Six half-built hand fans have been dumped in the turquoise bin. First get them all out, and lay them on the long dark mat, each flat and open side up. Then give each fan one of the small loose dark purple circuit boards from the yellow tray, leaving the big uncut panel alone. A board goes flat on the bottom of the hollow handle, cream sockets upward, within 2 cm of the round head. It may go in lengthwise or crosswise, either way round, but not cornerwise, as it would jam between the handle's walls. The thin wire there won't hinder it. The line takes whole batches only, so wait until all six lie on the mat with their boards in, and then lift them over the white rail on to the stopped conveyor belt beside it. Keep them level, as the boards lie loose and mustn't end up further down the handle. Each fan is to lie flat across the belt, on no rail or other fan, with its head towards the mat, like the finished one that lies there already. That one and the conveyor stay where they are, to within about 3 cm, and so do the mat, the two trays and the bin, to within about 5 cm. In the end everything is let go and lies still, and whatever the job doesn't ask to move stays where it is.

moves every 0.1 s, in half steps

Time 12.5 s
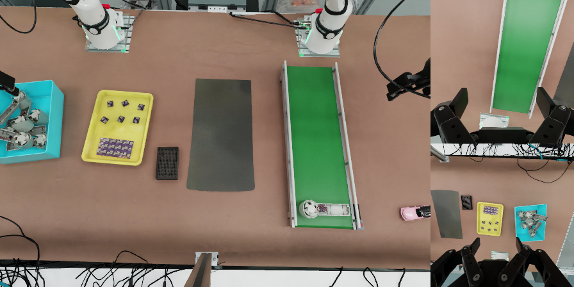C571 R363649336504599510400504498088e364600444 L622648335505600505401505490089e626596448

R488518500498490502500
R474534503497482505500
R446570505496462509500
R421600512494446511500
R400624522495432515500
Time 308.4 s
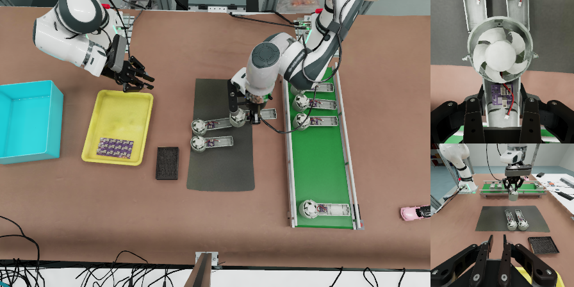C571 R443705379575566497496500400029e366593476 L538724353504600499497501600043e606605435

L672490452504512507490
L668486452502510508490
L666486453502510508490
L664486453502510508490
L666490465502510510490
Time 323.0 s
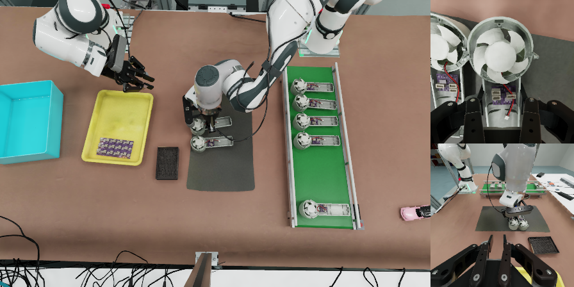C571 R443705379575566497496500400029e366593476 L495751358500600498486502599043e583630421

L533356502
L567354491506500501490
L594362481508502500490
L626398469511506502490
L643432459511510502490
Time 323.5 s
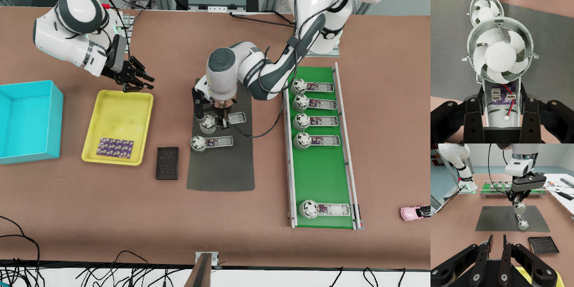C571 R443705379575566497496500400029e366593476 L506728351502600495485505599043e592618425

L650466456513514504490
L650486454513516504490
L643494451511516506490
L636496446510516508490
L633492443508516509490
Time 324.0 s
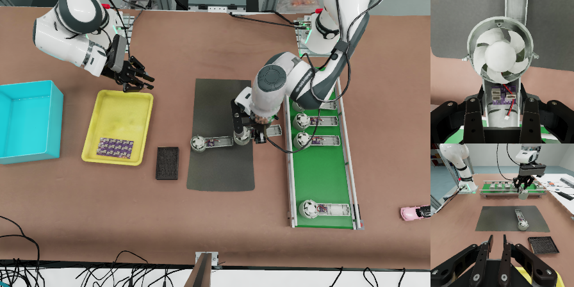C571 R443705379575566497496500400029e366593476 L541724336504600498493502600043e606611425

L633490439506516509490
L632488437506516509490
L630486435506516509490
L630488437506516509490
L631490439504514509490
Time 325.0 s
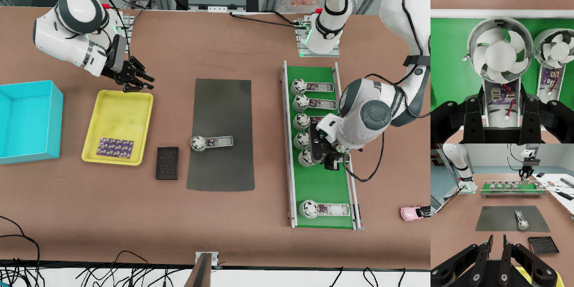C571 R443705379575566497496500400029e366593476 L599727315505600499503501600043e623610422

L511570506502504510490
L484568503504504509490
L475562497504506509490
L478552490502504508490
L479542488502504508490
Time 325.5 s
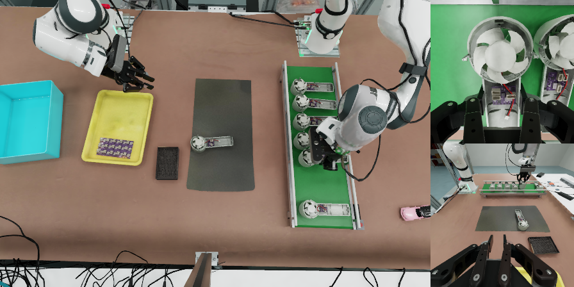C571 R443705379575566497496500400029e366593476 L601738317503600500503500600043e624612420

L481528487501504506490
L483516487501504506490
L485508487501504506490
L485504487501504506490
L485504489501504504490
L485504489501504504490
L485504489501504504490
L485504489501504504490
L487504488501504504490
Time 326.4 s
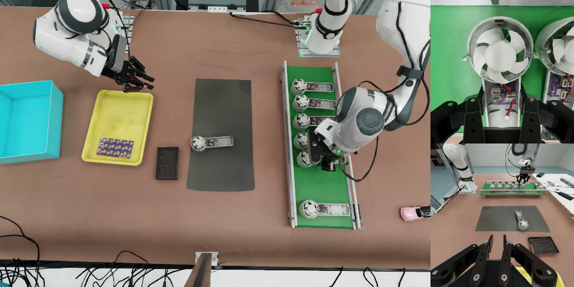C571 R443705379575566497496500400029e366593476 L600740317502600500504500600043e624613418

L487504488501504504490
L489504488
L489504488
L491504487
L491504487
L491504487
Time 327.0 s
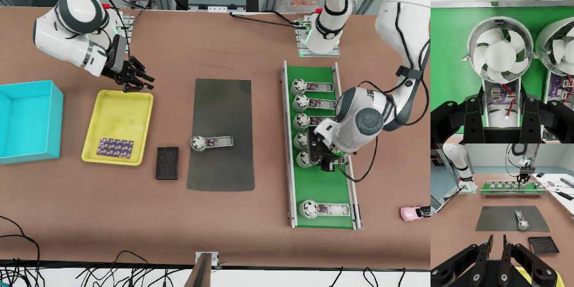C571 R443705379575566497496500400029e366593476 L600740317503600500505500600043e624613418

L490504490
L493504493
L495502497
hold
hold
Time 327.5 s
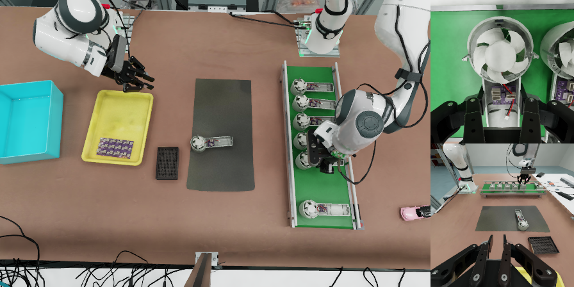C571 R443705379575566497496500400029e366593476 L599741316501600500506500600043e624614417

L498496502
L498498502
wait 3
L500504502
L500510502
L500514502
L500518502
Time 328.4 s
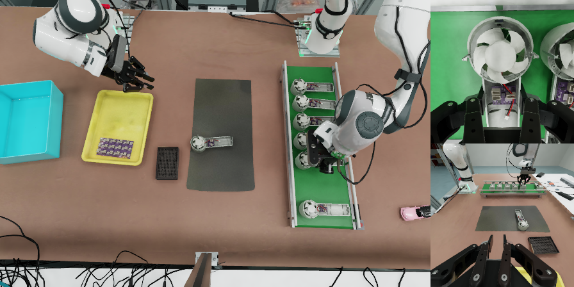C571 R443705379575566497496500400029e366593476 L599742316501600500505500600043e624615417

L500514500500500500529
L500510498500500500529
L499504496498500500529
L499502496498500500521
L500502498498500500509
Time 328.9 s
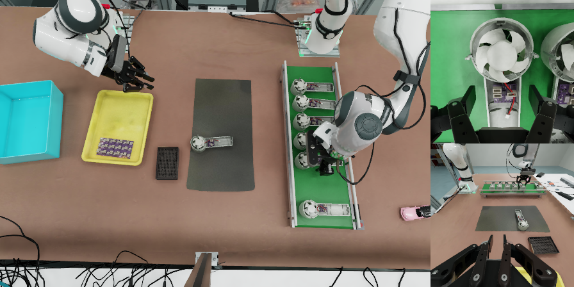C571 R443705379575566497496500400029e366593476 L599743316501600501505499600072e624615416

hold
L500482498
L500462500
L498418500
L500378508
L460372524502498500500
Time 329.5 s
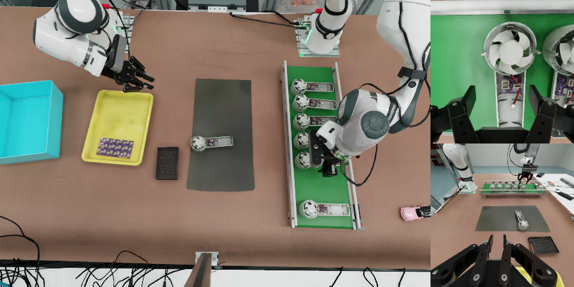C571 R443705379575566497496500400029e366593476 L598734313500600500505500600072e623613418

L418382539
L374432552502496500500
L346478557502492498500
L336512557504488497500
L338528555504488497500
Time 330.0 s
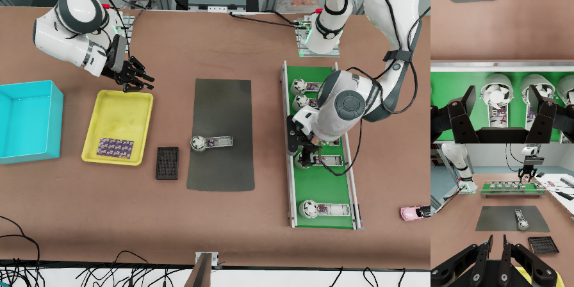C571 R443705379575566497496500400029e366593476 L572723321498600500504500600072e617610424

L344532547503488495486
L347532539501488496486
L349532530499488494487
L348532526499488494500
L348530524498490492500
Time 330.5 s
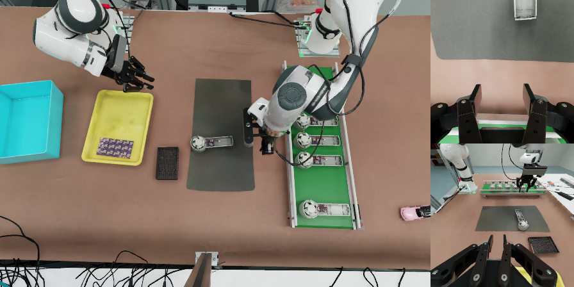C571 R443705379575566497496500400029e366593476 L540728331497600502499498600058e606615421

L347530522498490492500
L347530520496490493500
L345532519496490493500
L352540515496490493500
L360546512496492493500
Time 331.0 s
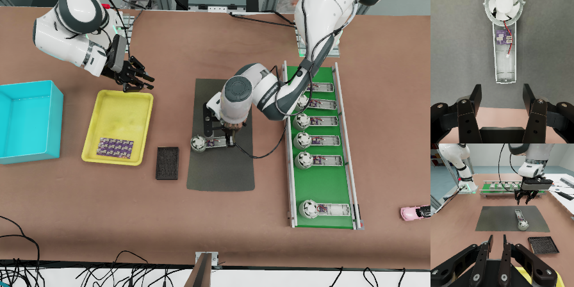C571 R443705379575566497496500400029e366593476 L509734339498600502496497600058e592626418

L390558501496492493500
L417566494495494493500
L456562482495494495500
L481554477495494495500
L501530473495494495500
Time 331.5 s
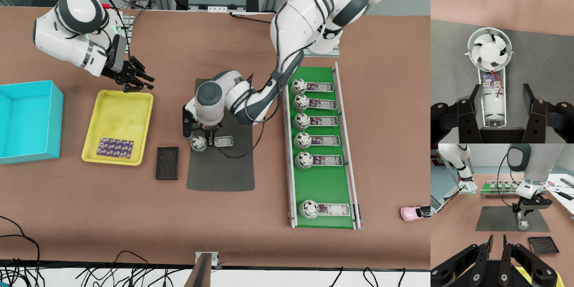C571 R443705379575566497496500400029e366593476 L494745343498600504495496600058e582638415

L509510472493494493500
L509498476493494493500
L510494480493494493500
L513496483493496493500
L513498485493496493500
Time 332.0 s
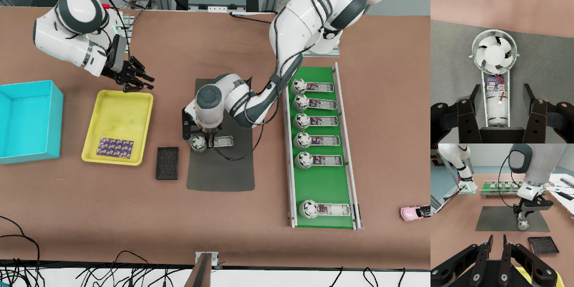C571 R443705379575566497496500400029e366593476 L494746341498600504495496600058e582640414

L513498485493496493500
L513498485493496493500
L513498485493496493500
L513498485493496493500
L510498490495496495500
L507498495
hold
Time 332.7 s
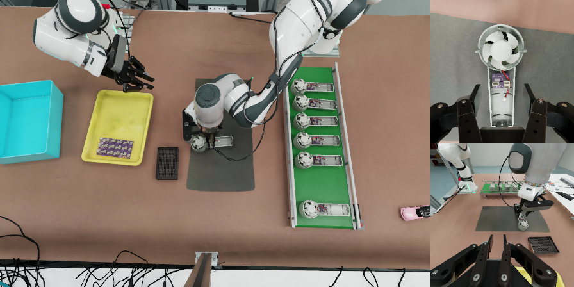C571 R443705379575566497496500400029e366593476 L495746340500600501493499600058e582640414

hold
hold
L500520502
L498540502
L498560502
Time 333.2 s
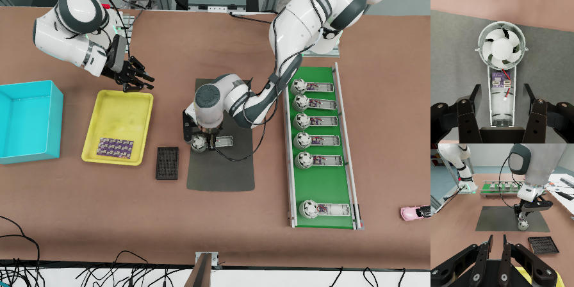C571 R443705379575566497496500400029e366593476 L496747340501600500493500600058e582641414

L496572501
L491564498
L489550496
L488528492
L490512492
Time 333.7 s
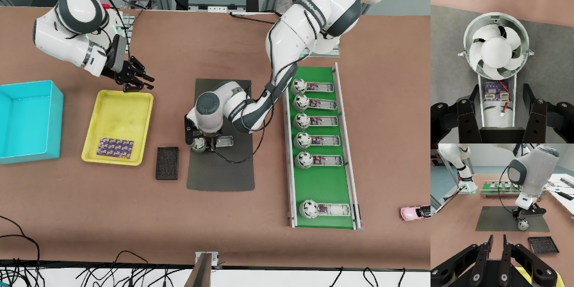C571 R443705379575566497496500400029e366593476 L497757341502600502493498600058e580646412

L490504492496500503460
L490502492496500503460
L491502494496500503460
L491504496498500502460
L491504496498500502460
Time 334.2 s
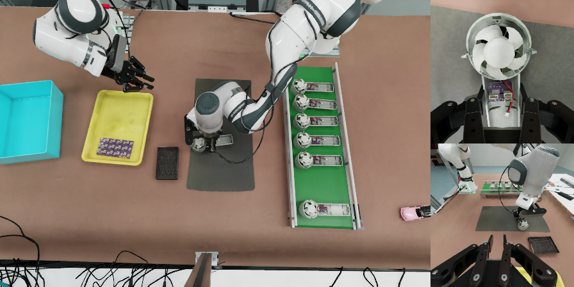C571 R443705379575566497496500400029e366593476 L496757340502600502493499600043e580646412

L491504496498500502460
L491504496
L491504496
L493504495
L493504495
L495502497
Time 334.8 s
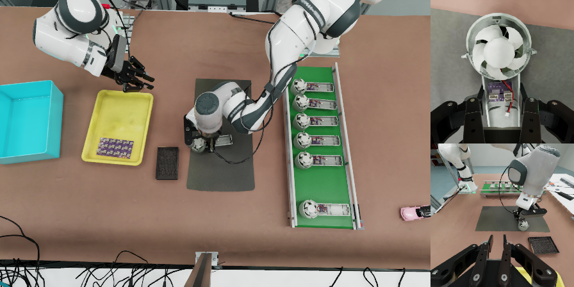C571 R443705379575566497496500400029e366593476 L496757340501600501493499600043e580646412

L497502496
L498502498
L498502498
hold
hold
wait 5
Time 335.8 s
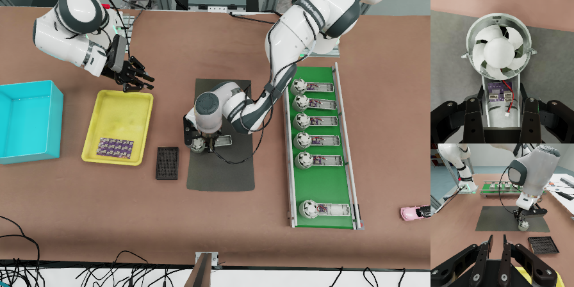C571 R443705379575566497496500400029e366593476 L495757340501600501493499600043e580646412

L502488500
L502472500
L502438500
L502406502
L518370500
L537346503
L574340491
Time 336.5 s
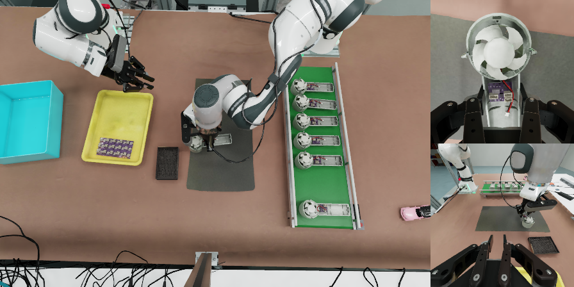C571 R443705379575566497496500400029e366593476 L495742336500600498492503600043e582641414

L604346481506502499490
L639386470508506500490
L662424464511508502490
L672460464513510502490
L672482464513512502490
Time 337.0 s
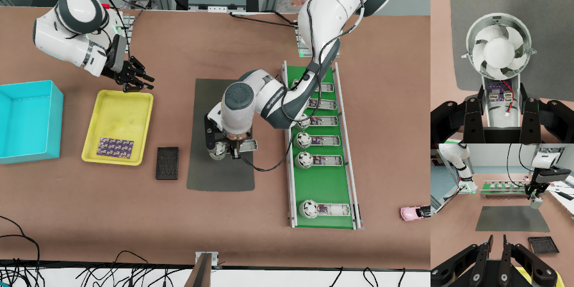C571 R443705379575566497496500400029e366593476 L519725322503600496493504600043e594629414

L664488463511512504490
L655490461509512506490
L651486460507512507490
L651484458507512507490
L650482456507512505490
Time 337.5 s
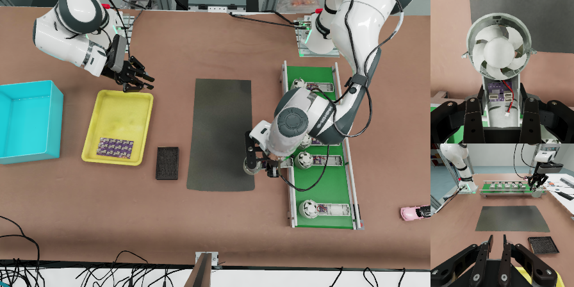C571 R443705379575566497496500400029e366593476 L550725307503600498498502600043e606626410

L650480454505512505490
L652482455505512505490
L650482456505512507490
L653484468505510507490
L655486477506508509490
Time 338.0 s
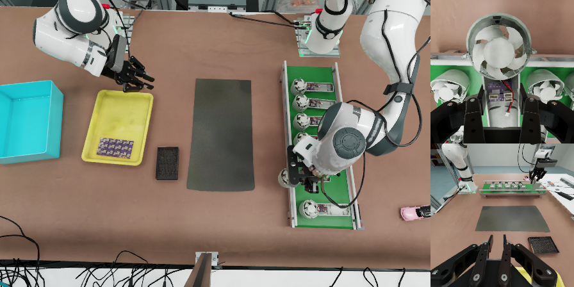C571 R443705379575566497496500400029e366593476 L581725296504600499503501600043e617626407

L633510492506506509490
L611530504504504507490
L562554516504504507490
L523572524504504507490
L497570525504504507490
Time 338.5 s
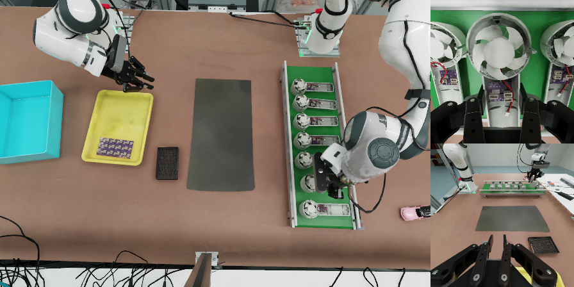C571 R443705379575566497496500400029e366593476 L599733293503600499503501600043e624627406

L490560520504504507490
L493544518503504505490
L497530515503504505490
L498514513503504504490
L500502512
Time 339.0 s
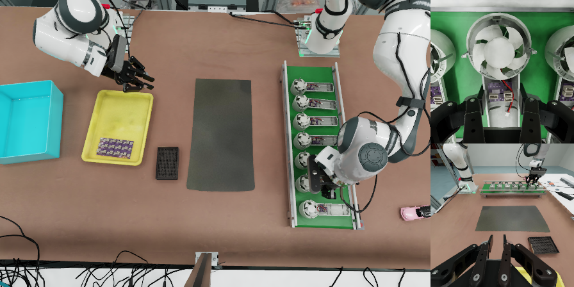C571 R443705379575566497496500400029e366593476 L598741294502600500504500600043e624630404

L502496512
L502494512
L502494512
L500494512
L500492512
